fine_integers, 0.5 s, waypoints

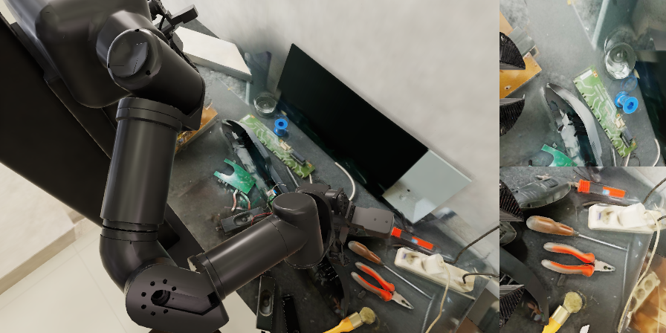R 188 -601 181, 22 -44 -87, -90 -43 -1, 68. L 231 102 184, 19 -51 -84, -54 -76 35, 31. Camera -115 -567 957, 30 35 -89, 75 -66 0
18811,-60126,18142,23706,-14989,6331,6844,23111,10182,18363,25391,-6909,4566,3118

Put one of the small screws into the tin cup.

18528,-59899,18241,23711,-14898,6312,6900,19949,1917,9157,26229,-14501,1222,2963
